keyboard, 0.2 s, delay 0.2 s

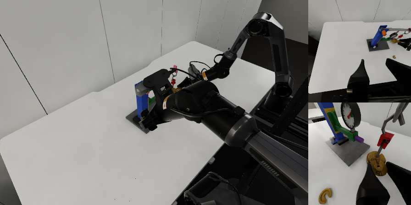R 136 623 748, -86 51 -1, -1 0 100, 38. L -3 395 362, -40 76 51, 76 -3 65, 62. Camera 686, 0 69 72, 100 0 0

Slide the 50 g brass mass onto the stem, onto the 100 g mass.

R> x38 L> x1
